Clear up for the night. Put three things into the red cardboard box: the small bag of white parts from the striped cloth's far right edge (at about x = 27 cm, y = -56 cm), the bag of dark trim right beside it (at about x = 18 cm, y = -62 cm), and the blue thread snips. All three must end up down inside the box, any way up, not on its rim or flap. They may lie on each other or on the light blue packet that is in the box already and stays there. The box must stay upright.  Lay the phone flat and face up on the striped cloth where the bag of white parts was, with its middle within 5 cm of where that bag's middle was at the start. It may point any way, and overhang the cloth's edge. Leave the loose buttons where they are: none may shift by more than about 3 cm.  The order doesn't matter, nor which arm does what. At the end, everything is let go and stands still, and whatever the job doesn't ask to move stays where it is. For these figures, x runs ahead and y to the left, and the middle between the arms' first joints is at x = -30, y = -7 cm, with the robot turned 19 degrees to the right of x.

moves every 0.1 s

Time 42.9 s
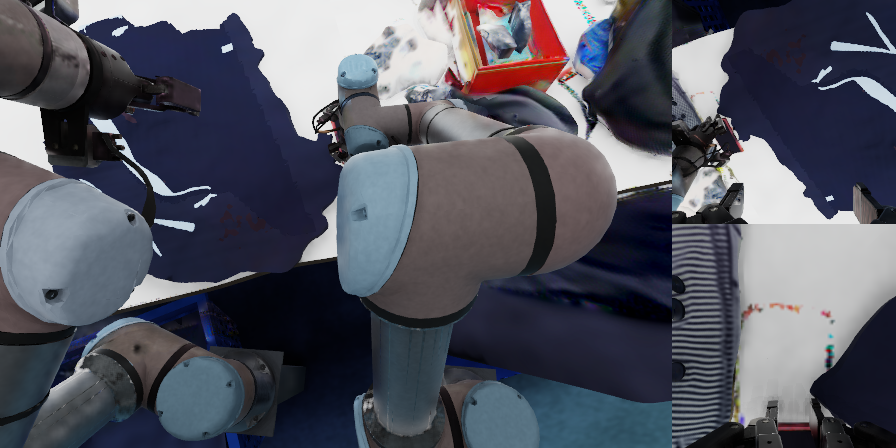C568 R502706374500600500402500481029 L434601333506587549401501511088

R497485515
R498476513500500500506
R497471514500500500506
R494470530501500500523
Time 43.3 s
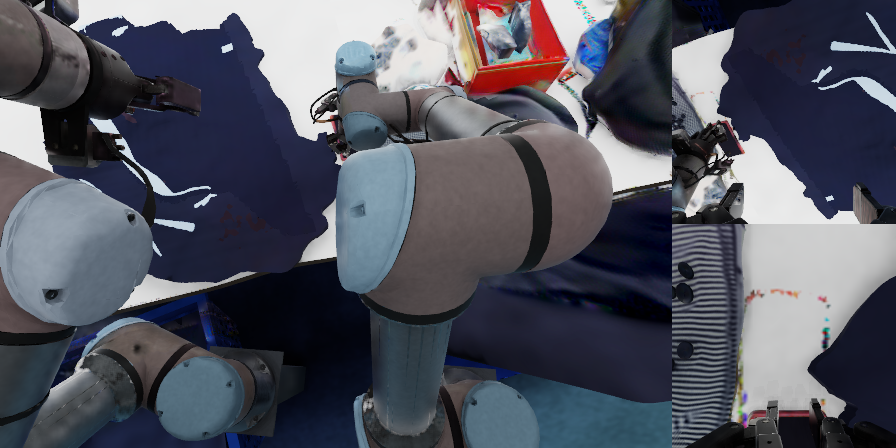C568 R501702378500600500402500481030 L434601333506587549401501511088

R491473544501500500523
R488477560501500500538
R486481570500500500536
R486484570500500500539
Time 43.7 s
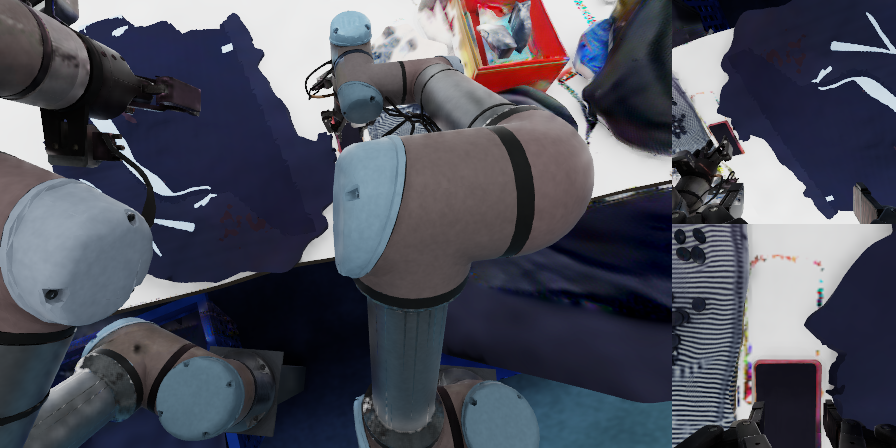C568 R499695391500600500402500481056 L434601333506587549401501511088

R487486567500500500531
R489489554500500500527
R492492542500500500517
R494495528500500500510
